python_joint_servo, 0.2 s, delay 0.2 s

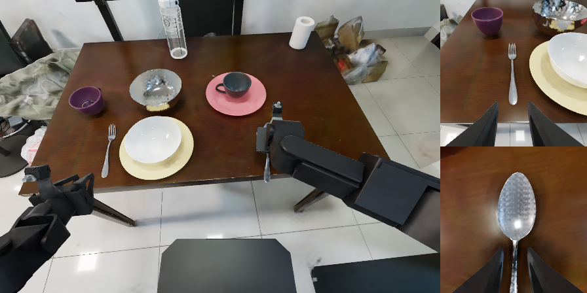R joints -31 23 66 -96 -41 -67 66, 525 -126 19, 35 -3 -94, -10 -99 0, 28. L joints -17 -67 -41 122 72 49 19, 392 367 87, 87 8 -48, 10 -100 1, 34. Torso joints 60. Base. Camera 218 26 548, 50 0 -87, 0 -100 0
right.servo_j([-0.541, 0.407, 1.157, -1.677, -0.711, -1.171, 1.147])
right.gripper.move(0.028)
left.servo_j([-0.297, -1.168, -0.722, 2.127, 1.251, 0.847, 0.328])
left.gripper.move(0.034)
torso.move(0.060)
base.move(0.000, 0.000, 0.000)

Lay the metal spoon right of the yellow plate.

right.servo_j([-0.539, 0.406, 1.156, -1.676, -0.711, -1.171, 1.148])
right.gripper.move(0.000)
left.gripper.move(0.036)
base.move(0.000, 0.000, 0.001)
